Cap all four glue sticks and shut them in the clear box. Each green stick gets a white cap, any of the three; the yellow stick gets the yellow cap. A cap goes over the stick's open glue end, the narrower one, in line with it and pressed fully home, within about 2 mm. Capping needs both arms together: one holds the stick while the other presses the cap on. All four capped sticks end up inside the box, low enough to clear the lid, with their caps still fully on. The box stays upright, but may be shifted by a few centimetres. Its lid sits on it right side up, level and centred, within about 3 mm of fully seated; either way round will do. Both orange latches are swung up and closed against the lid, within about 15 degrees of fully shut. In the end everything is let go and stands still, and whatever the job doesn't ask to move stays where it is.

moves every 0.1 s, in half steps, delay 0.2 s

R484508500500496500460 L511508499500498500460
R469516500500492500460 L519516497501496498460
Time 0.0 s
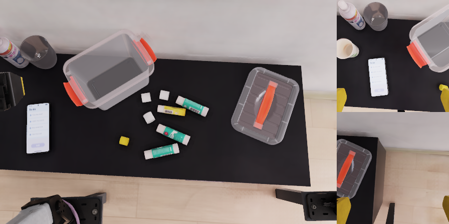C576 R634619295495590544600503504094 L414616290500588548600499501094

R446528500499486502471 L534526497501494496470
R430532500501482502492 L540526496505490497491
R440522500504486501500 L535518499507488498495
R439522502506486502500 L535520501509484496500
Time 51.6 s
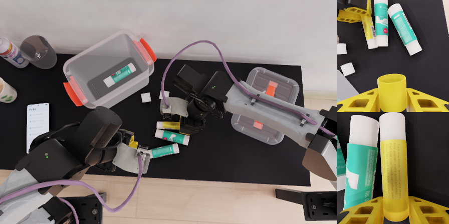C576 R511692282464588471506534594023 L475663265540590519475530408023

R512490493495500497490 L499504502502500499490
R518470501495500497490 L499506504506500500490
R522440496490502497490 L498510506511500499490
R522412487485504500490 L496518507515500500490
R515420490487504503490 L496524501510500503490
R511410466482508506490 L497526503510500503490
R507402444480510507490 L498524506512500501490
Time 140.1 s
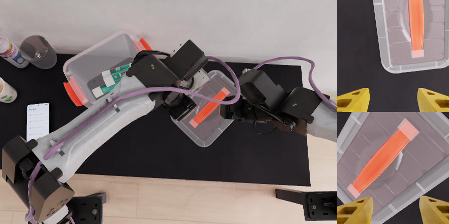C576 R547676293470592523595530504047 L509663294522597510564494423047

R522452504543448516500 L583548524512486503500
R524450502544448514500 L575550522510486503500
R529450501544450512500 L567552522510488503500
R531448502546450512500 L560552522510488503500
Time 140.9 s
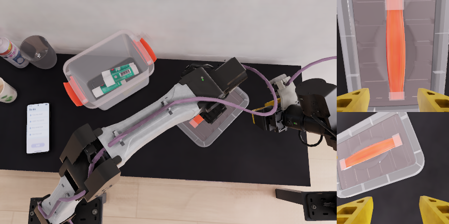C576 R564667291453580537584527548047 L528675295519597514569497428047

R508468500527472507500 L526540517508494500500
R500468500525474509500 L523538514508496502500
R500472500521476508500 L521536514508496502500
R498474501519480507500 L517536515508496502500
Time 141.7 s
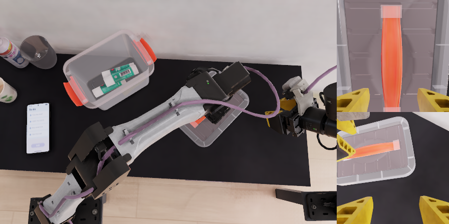C576 R571663290446573541575519564047 L532680296520597516571497429047

R491480502511486507500 L506540508505498505500
R487486501509488506500 L505538505504498507500
R483486502507490506500 L505536505504498507500
R485488502507490506500 L503536505504498507500
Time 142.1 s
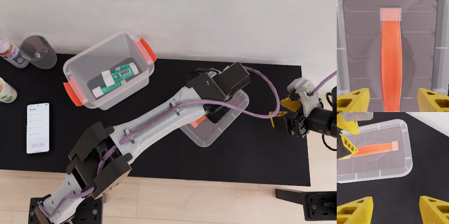C576 R572662289445572543573517566047 L533680297521596517571497429047

R485488502506490508500 L503534505504498507500
R485488502506492508500 L502532507503498505500
R485488502506492508500 L502532507503498505500
R485486502507492506500 L504532507503498505500
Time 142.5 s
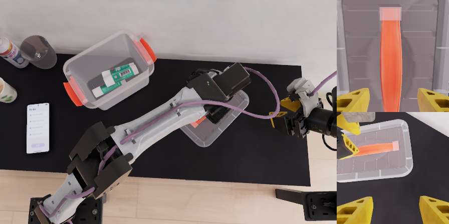C576 R572662289444572542572516567047 L533681296521596517571497429047

R482486504506492508500 L502532507503498505500
R484484504506492508500 L502532507503498505500
R484484504506492508500 L503532505503498505500
R484484504507492506500 L503532505503498505500
R484484504507492506500 L502532507502498507500
R484486504507492506500 L504530507503498505500
R484484504507492506500 L504530507503498505500
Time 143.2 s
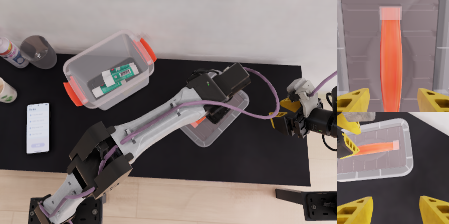C576 R572662289444572542572517567047 L533681296521596517571497429048

R484484504507492506500 L504528507503498505500
R484486504507492506500 L504528507503498505500
R484484504507492506500 L504528507503498505500
R484484504507492506500 L504528507505498505500
R484484504506492508500 L504528507503498505500
R484484504506492508500 L504524507503498505500
R484484504507492506500 L507518506
R484486504507492506500 L507514506
R484484504507492506500 L506512508
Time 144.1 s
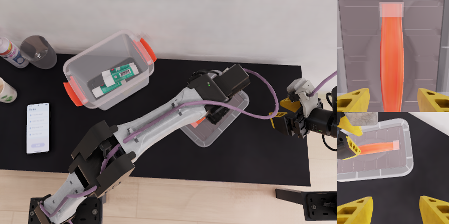C576 R572662289444572542572517567047 L532683296519597516571498429048

R484484504507492506500 L507512506
R484486504507492506460 L515510514508500500500
R484484504507492506460 L521510520508502500500
R484486504507492506472 L524520525510504501500
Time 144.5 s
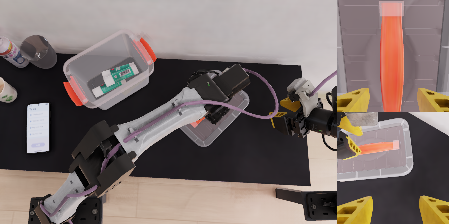C576 R572662289444572542572517567038 L532684296519597516571498430048

R484486504507492506493 L524528525510504501500
R484486504507494506500 L509542513507504504500
R484486504506492508500 L502548507505504505500
R484486504506494508500 L501548504504504507500
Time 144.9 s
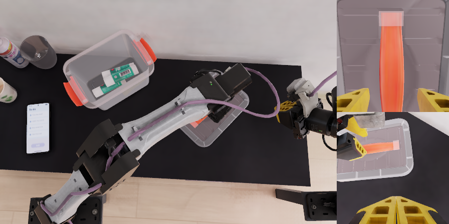C576 R572662289444572542572517567000 L534685298520596518571499429048

R484486504507494506500 L498552501502504507500
R484486504507492506500 L498550501502502507500
R486486505507494506500 L496544501502502507500
R486486505507494506500 L499534502502502507500
